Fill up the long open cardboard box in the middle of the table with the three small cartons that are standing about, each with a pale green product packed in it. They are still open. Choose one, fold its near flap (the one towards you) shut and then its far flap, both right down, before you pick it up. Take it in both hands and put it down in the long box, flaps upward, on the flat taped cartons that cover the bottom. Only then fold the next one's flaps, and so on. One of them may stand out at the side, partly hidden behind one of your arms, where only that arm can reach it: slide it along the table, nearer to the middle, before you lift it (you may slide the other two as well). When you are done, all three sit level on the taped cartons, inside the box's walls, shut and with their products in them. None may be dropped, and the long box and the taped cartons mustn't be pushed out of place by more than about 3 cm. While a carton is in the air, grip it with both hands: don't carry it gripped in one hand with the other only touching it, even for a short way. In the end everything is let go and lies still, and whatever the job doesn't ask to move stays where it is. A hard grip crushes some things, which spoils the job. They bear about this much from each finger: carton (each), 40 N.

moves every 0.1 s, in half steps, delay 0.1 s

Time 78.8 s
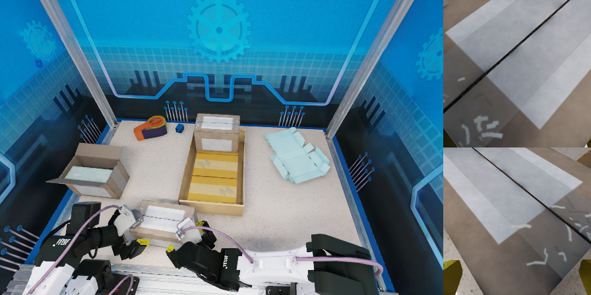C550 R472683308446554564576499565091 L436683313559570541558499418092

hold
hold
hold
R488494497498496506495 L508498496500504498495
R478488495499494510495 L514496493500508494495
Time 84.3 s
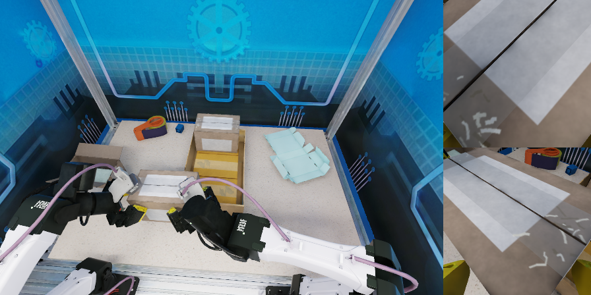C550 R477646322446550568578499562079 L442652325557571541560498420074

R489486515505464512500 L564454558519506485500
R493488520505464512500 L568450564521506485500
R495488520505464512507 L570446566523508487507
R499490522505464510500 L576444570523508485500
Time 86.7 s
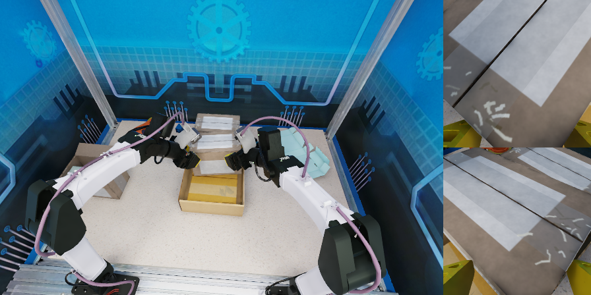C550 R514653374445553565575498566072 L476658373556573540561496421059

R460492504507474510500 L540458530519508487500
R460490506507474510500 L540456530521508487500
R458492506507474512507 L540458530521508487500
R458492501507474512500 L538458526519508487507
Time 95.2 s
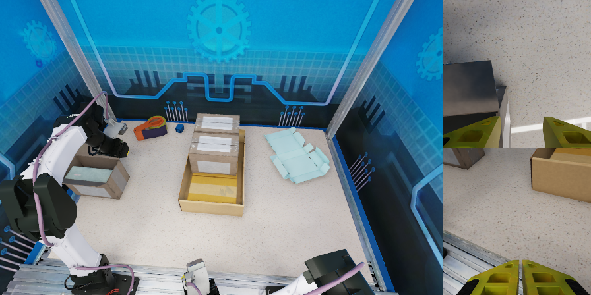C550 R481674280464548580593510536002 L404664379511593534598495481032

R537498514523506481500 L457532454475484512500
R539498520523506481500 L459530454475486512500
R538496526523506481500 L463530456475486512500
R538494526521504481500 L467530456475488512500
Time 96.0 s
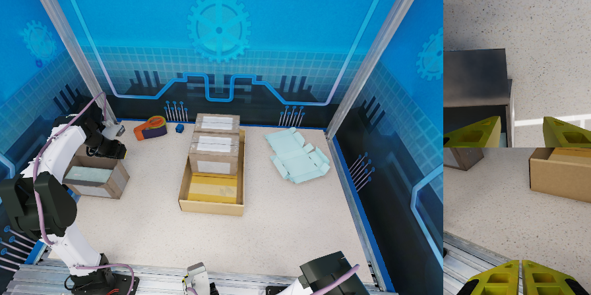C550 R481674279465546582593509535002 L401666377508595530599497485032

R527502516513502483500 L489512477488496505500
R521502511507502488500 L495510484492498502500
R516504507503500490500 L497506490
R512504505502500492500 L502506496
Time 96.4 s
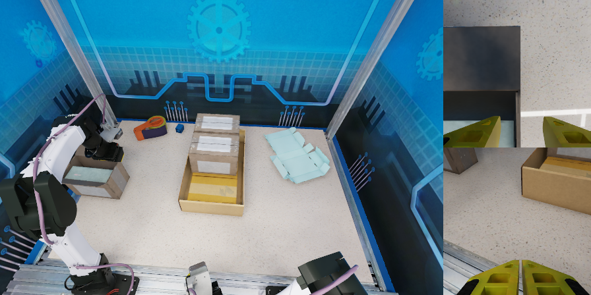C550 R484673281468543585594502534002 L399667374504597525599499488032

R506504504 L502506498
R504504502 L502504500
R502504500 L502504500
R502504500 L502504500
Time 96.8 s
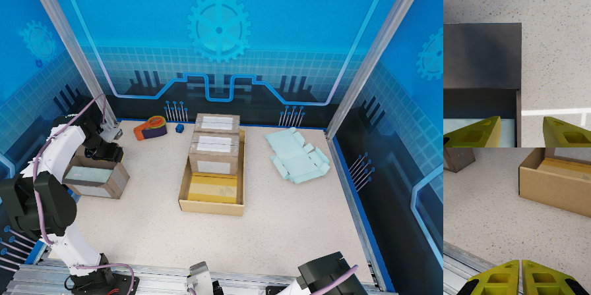C550 R485673281469543585594500534002 L398667374503597524599500488032

R502504500 L502504500
L502504498
L502504498
hold
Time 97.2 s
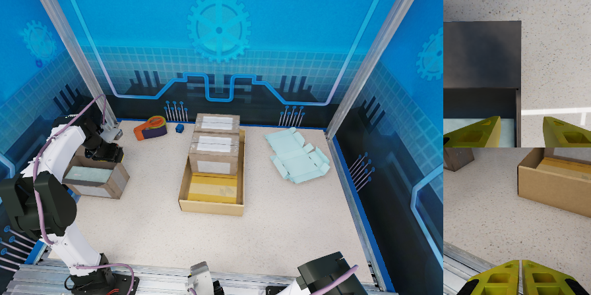C550 R485674282470543585594499534002 L398668373503597524599499488032

hold
hold
hold
L498516500
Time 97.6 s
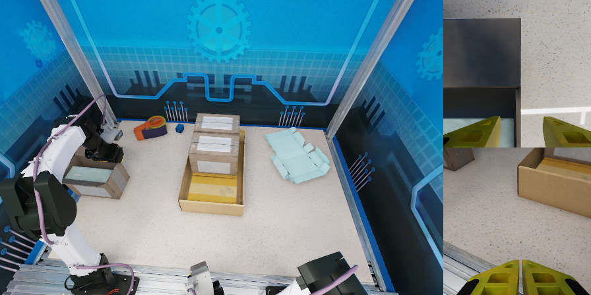C550 R485674282470543585594499534002 L398668373503597524599499488032

L494530500
L494526504
L495518516508500502490
L495514524512502501490
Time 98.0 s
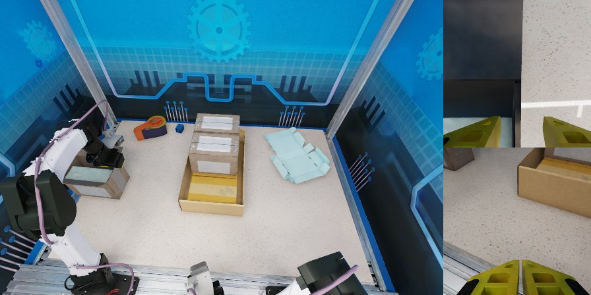C550 R485674282470543585594498534002 L398673370504598518599498489032

L497518522512502501494
L497514522512502501500
L497508524512502501494
L497504524512502501495
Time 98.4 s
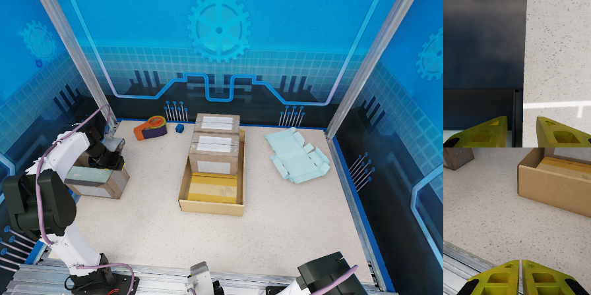C550 R485674281470543585594498534002 L398677370504598519599498489021

L497508520512502501500
L497510520510502501500
L499506516510502501500
L499500514508502502495
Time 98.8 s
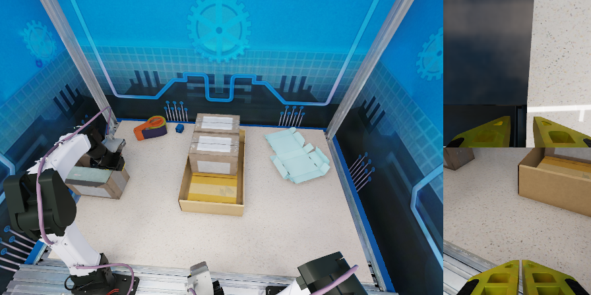C550 R485674281469543585594499534002 L398679372504598521599499489017

L499498512506502502495
L501496510506502500500
L501496510
L501496510
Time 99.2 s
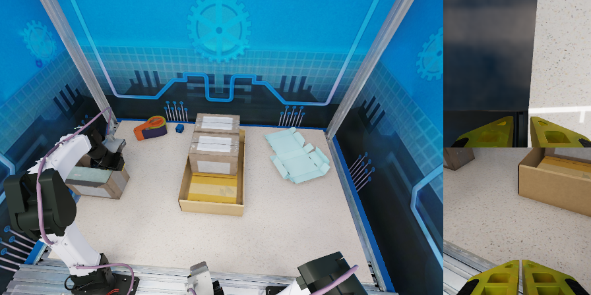C550 R485674281469543585594499534002 L398680372504598521599499489013

L501496510
L500494508
L500494508
L500496506
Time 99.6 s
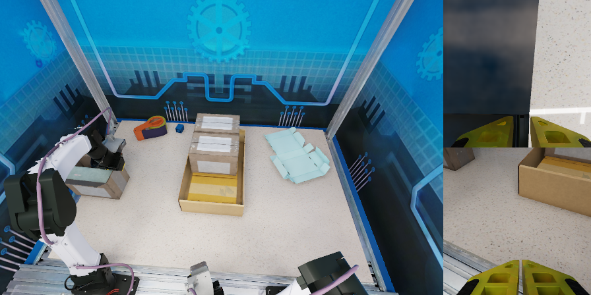C550 R485674281469543585594499534002 L398680372503597522599499489013

L500496504
L502496502
L502496500
L502496500
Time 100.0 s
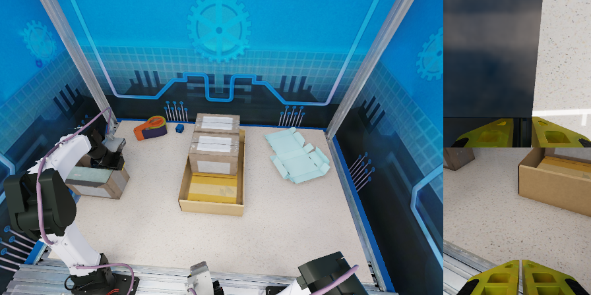C550 R485674281469543585594499534002 L397680373503597523599499488013

L502496500
hold
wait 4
L500498500500500502495
L500496500500500502495
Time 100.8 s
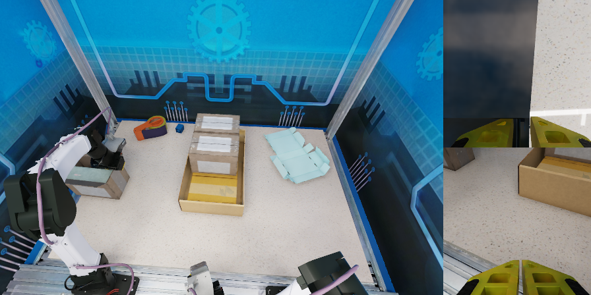C550 R485674281469543585594499534002 L398680373504597523599499488011

hold
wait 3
L511500487498498498500
L523502475496498496500
L532502464496496496500
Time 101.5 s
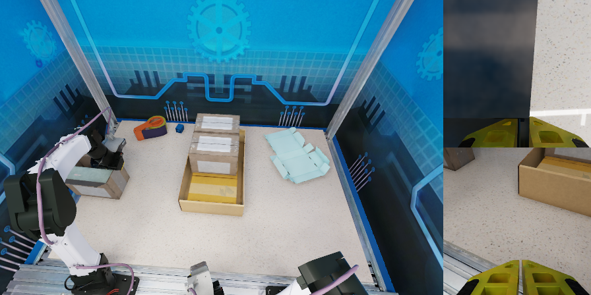C550 R485674281469543585594499534002 L398680373504597523599499488006

L542502457496496498500
L557504445496494498500
L564508436494494498500
L568510430494492498500
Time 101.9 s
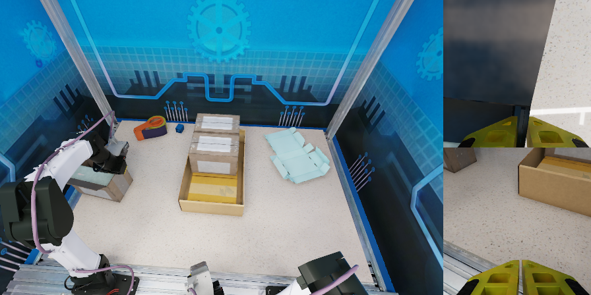C550 R485674281469543585594499534002 L402679368504597524599498488006

L566510426494490498500
L550512437494488500500
L550512437494488500500
L554512437492488500500
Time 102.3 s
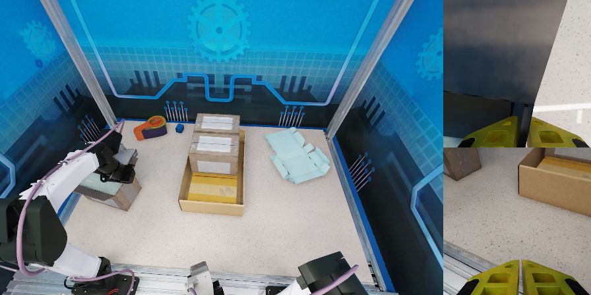C550 R485674281469543585594499534002 L414678357506597524599497487006

L546514439492488502500
L550514435492488500500
L552514433492486502500
L544514437492486502500
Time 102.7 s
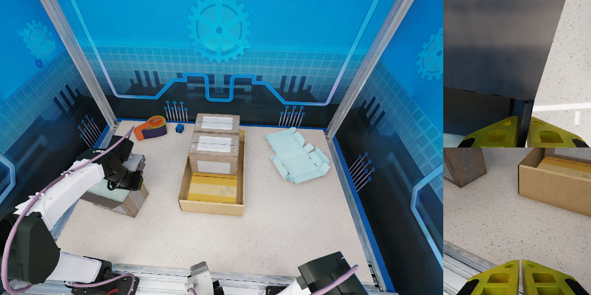C550 R485674281469543585594499534002 L424678350506596526599497488006

L548514437492486502500
L550514435490486503500
L544514439490486505500
L549514441490486505500
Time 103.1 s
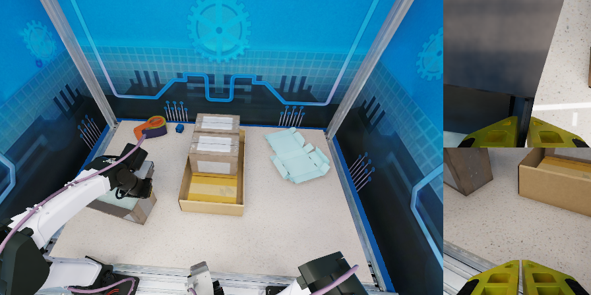C550 R485674281469543585594499534002 L434678343507596527599496488006

L551514443492486504500
L545514445492486504500
L549512447494488504500
L551512451494488504500
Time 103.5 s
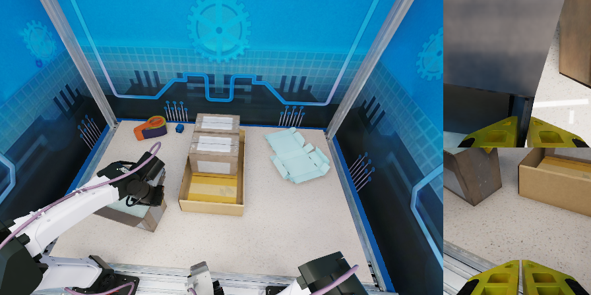C550 R485674281469543585594499534002 L445678336507596526599496488006

L549512455494488504500
L558510460494488504500
L562510468494488504500
L561508474494490504500
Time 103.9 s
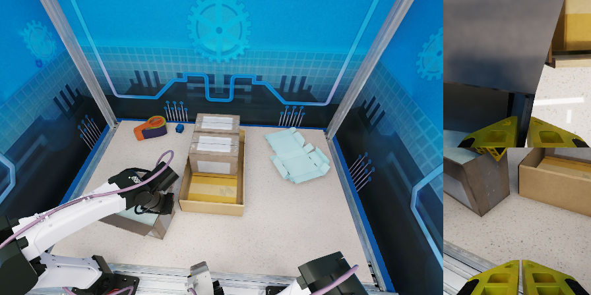C550 R485674281469543585594499534002 L455678330508596527599496488006

L569508476494490504500
L575508480496492504500
L573508482496494504500
L565508488498494504500
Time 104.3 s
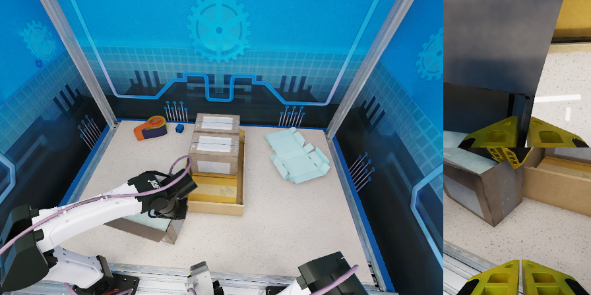C550 R485674281469543585594499534002 L466678326507597525599496487006

L556508493498494504500
L550506495498494504500
L544506495500494504500
L534506496500494504500
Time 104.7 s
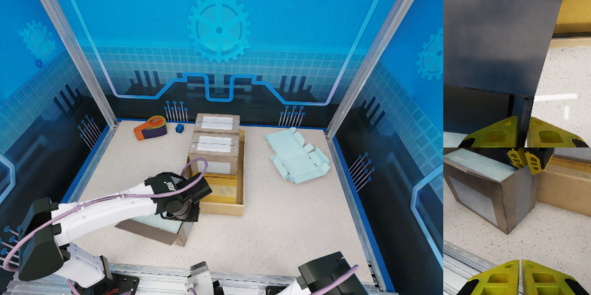C550 R485674281469543585594499534002 L475678324507597525599496487006

L528508498500496504500
L524508501500496506500
L524508501500498506500
L526508500500498506500
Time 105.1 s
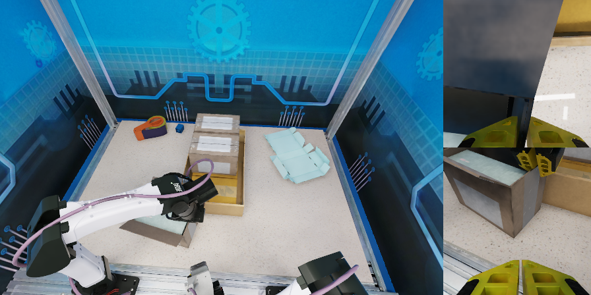C550 R485674281469543585594499534002 L478678324507597524599496487006

L526508500500500506500
L524508501500498506500
L518508501500498506500
L512508501500498506500
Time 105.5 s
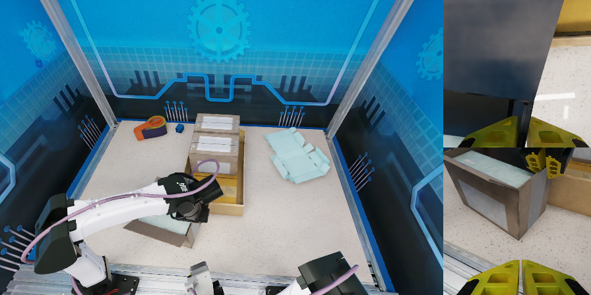C550 R485674281469543585594499534002 L481678324507597524599496486006

L508508502500498506500
L506508502500498506500
L506508502500498506500
L506508502500498506500
L506506500
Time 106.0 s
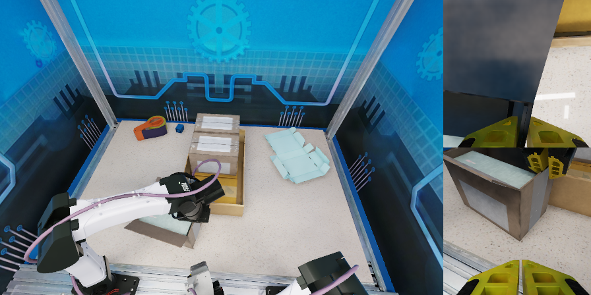C550 R485674281469543585594499534002 L482678324506597524599497486006

L502506500
hold
hold
hold
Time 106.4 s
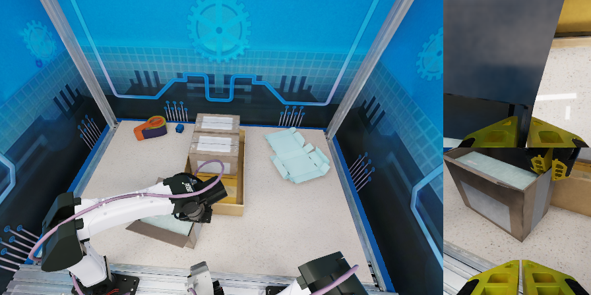C550 R485674281469543585594499534002 L483679324505597524599498487006

L498502502500490502500
L498502502500482502500
L498502502500474500500
L496502500500470500500
L494502498500472502500
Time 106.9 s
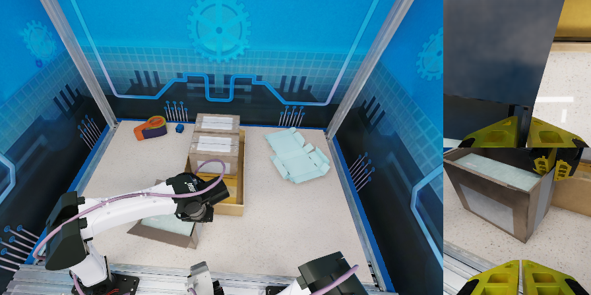C550 R485674281469543585594499534002 L484679324503597525600498494006

L492502498500476502500
L490502497500484502500
L490502497498490502500
L490502497498494504500
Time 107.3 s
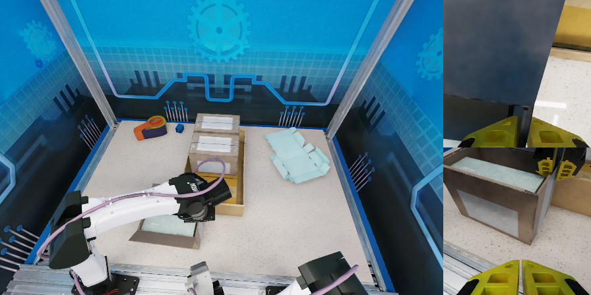C550 R485674281469543585594499534002 L484679324501597526600497504006

L490502497
L490502497
L490502497
L490502497
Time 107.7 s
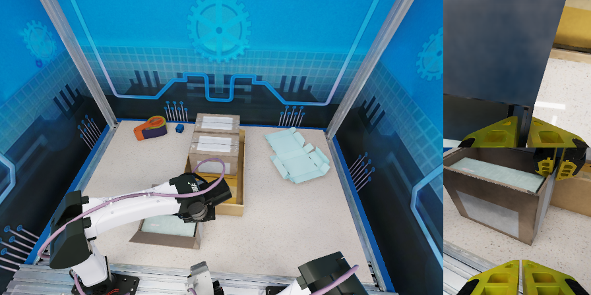C550 R485674281469543585594499534002 L484679324501597526600497506006

L492502496
L492502496
L492502496
L492502496
L492502496
L492502496
L494502496
hold
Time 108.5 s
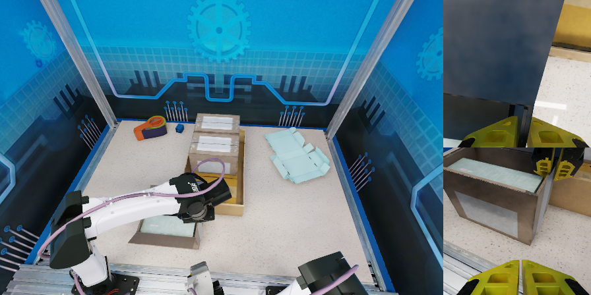C550 R485674281469543585594499534002 L483679324500597526600499507006

hold
L498496498500500500517
L498492498500500500517
L500472500500510500520
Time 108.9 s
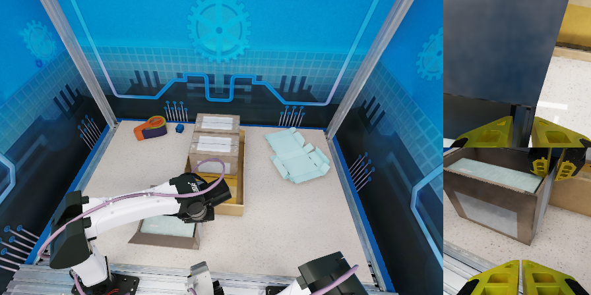C550 R485674281469543585594499534002 L482679324498597525600500507018

L506452500500518498511
L512424503500526496512
L516406505500532494507
R492500502 L513424511497540490500
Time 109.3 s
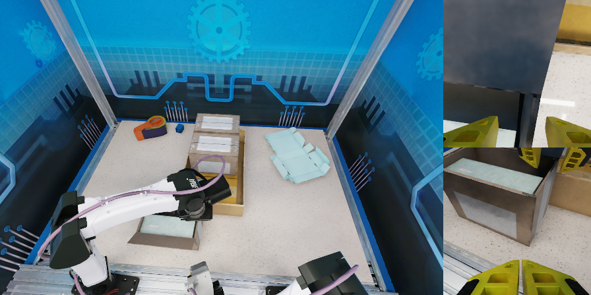C550 R485674281469543585594499534002 L482673323497597525600503501037

R486502503500498502500 L505452514495548488500
R480502505 L499476516493554486500
R474504508 L499472522493556478500
R475504510500498500500 L498466526494558472508
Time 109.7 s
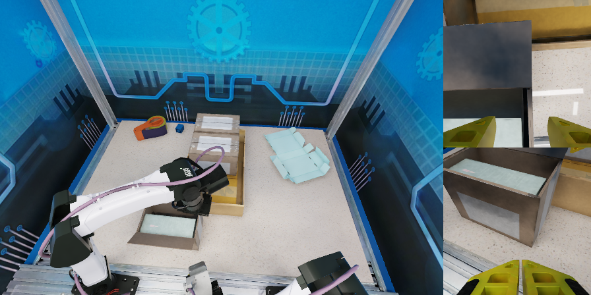C550 R484674281468543585594500535002 L481667325500598522599504485039

R474506508 L500460530496558466508
R474508508 L502458532498560462511
R474510508 L504458534500562460508
R475510510 L506460534503562458511
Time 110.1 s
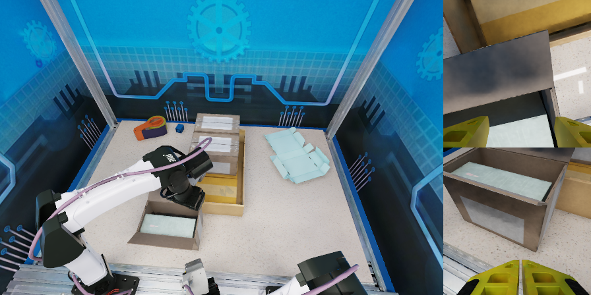C550 R481673283468543584593500536002 L475665330509599512592496462052

R475512510 L508460534505564458507
R475514510 L506460532507564455511
R472516508498496498500 L506458532509564453508
R472518508 L504460530509564453511
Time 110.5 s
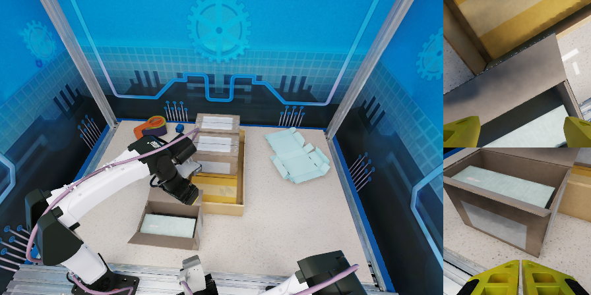C550 R480673285468542585593500536002 L471664334519598503582486444064

R472522508 L502462528511564453507
R475522510 L502468526511564453511
R475524510 L497474524511562455508
R475526510 L495488522509562455511
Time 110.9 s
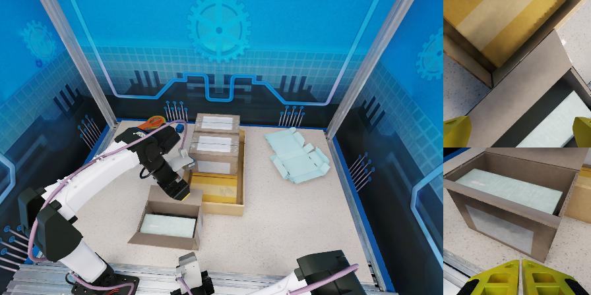C550 R477673287466542584593501537002 L465662339534594494562474426080

R475526510 L491500525507562457508
R475526510 L487514523505562458508
R473524510 L485520519503560456500
R473524510 L482522507503558454500
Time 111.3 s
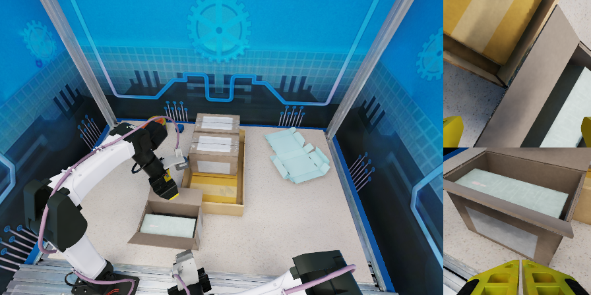C550 R475674288467542584593500537002 L459665342542589482539465415091

R472522508 L484522497503554456500
R474520506500496498500 L489516491506544460500
R476518505 L493514480504536466500
R478518503 L497510478502528468500
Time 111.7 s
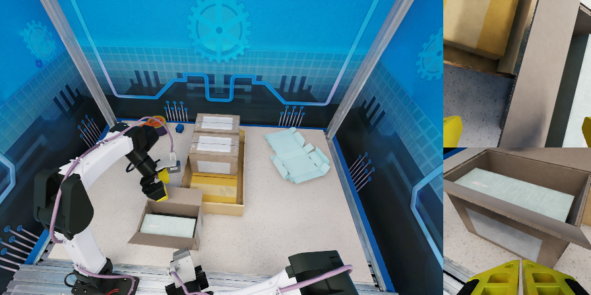C550 R473675290467542584593499537002 L454670342547583471515460410092

R482520505 L499506478500522472500
R484522503 L499506482500518474500
R486522503 L501504486501514476500
R486524503 L501504488501512476500
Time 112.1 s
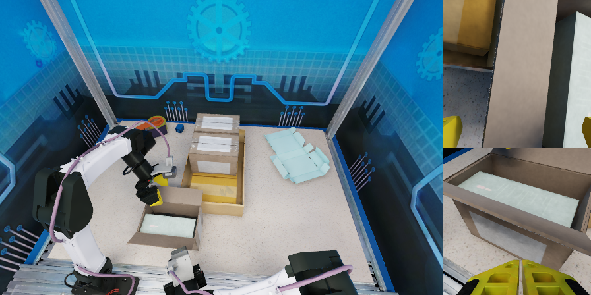C550 R472674290466541584593500538002 L452672339547581465502459409092

R486522503 L501504488499510478500
R486524503 L501504488499508478500
R486522503 L503504490499506480500
R486522503 L508500494499504480500
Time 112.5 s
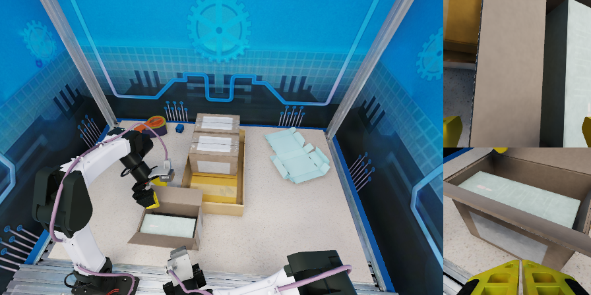C550 R471674291466541584593499538002 L450674337548579462496458409092

R488522501 L512498495499502482500
R488520501 L512496497499500482500
R488522501 L512496499499498482500
R488520501 L512496499499498482500
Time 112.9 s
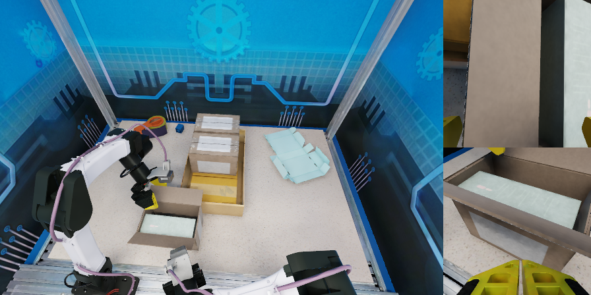C550 R471675291466542584593499538002 L449674337548579461494459409092

R490518501 L512496499499498484500
R494508498 L512496499499498486500
R496502498 L512496501501498488500
L508496504502498492500
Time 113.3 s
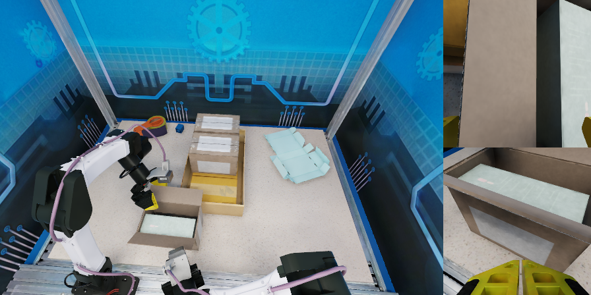C550 R470677291466543584592499538002 L450674336551576460492458410092

L504498506
L502498506
L500500506
L500500506
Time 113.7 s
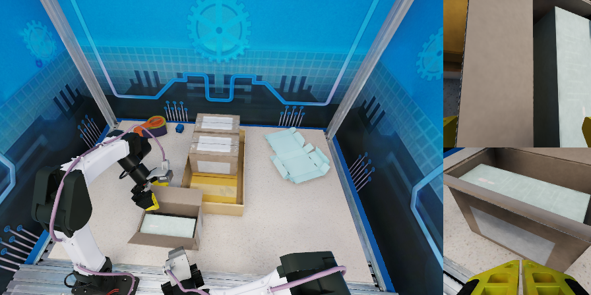C550 R470677291466543584592499538002 L451674336554574460492457410092

L500500506
L500502506
L500500504
hold
hold
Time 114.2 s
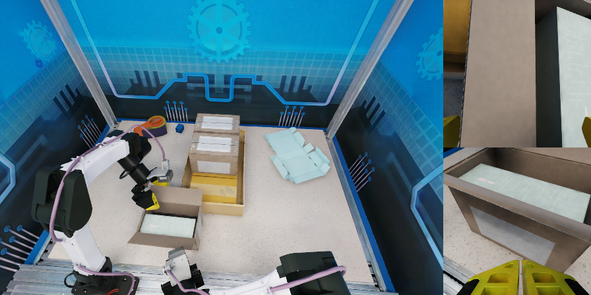C550 R470677291466543584592499538002 L451674336554574460492458410092

hold
hold
R499494514 L498500498
R496488528500502500500 L498500496
R496460528494502498500 L498502494
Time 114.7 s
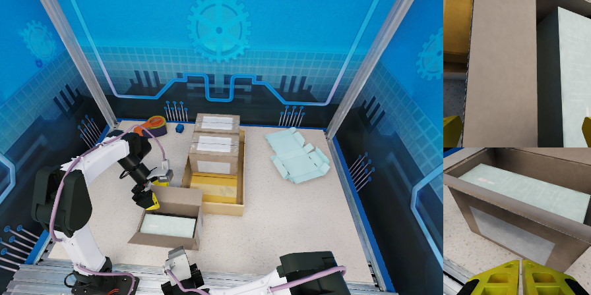C550 R470677292466543584592498538002 L451674336554574461492458409092

R497430522488502497500 L498502492498502502500
R496430506488498499500 L498500492
R505426524486498497500 L498500492
R519434547482498493500 L497500490
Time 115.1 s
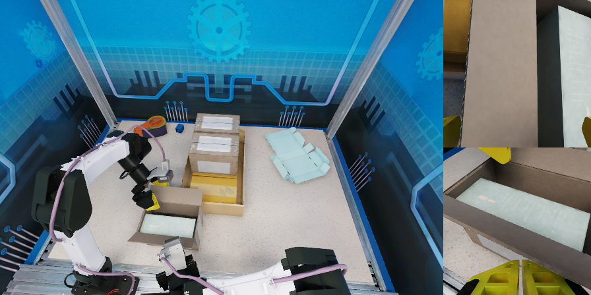C550 R467672295468547582593500537002 L451674336554574461492458410092

R519444547486498493500 L497500490
R515456555484496493500 L497500488
R514476559481494491500 L497500488
R509482548484494493500 L495500490
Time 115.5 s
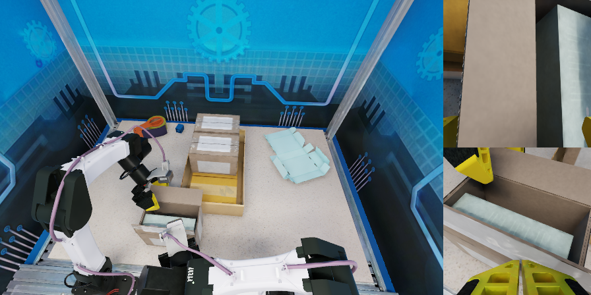C550 R469667303471553580594499535002 L451674336554574460492458410092

R509494544484490495500 L495498490498502502500
R504506532482484495500 L497498490
R501512518482480495500 L497498488
R501514510482480497500 L495498486
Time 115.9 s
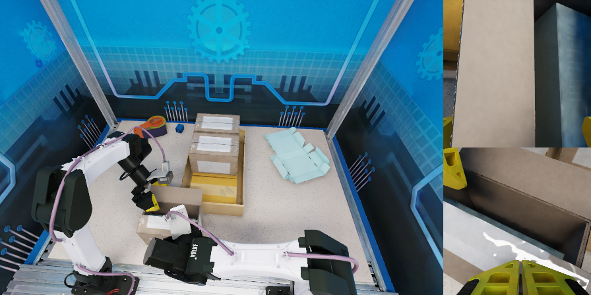C550 R471670313475563574593495536002 L451675335554574459492457410092

R500516496484480499500 L495500484
R501518490486482499500 L495498484
R503522488488486499500 L497474486508502500500
R507532486488488495500 L497450488518502499500
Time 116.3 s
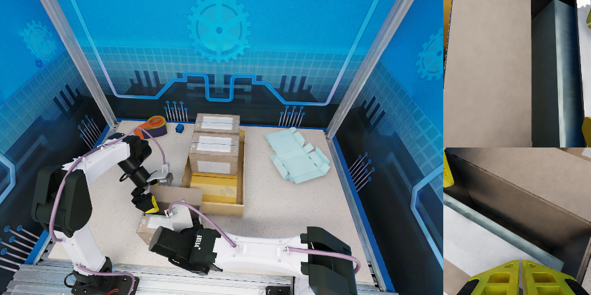C550 R472673314472567568591495542002 L450676334554573458492455411092

R511540481488490493500 L497438486526502498500
R517548481485490489500 L497434484528502498500
R517548481485490489500 L494436472526502500500
R517546481485490489500 L494440462524502501500
